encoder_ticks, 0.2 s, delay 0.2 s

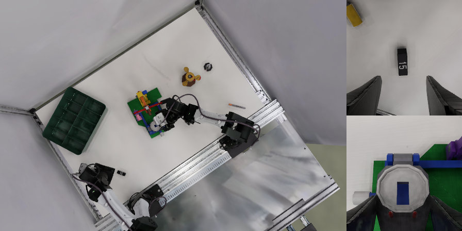R joints 34 102 52 11 -43 -28, 295 14 88, 10 88 -46, 99 -12 0, 58. L joints 18 75 54 -53 0 -18, 227 366 107, 26 8 -96, 57 -81 9, 47. Camera 205 -15 1425, 6 -4 -100, -56 -83 0
2431,3205,2643,2169,1560,1726,58,2248,2906,2658,1445,2044,1840,47

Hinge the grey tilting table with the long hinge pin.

2431,3204,2642,2169,1560,1726,17,2305,2845,2586,1515,1896,1693,47
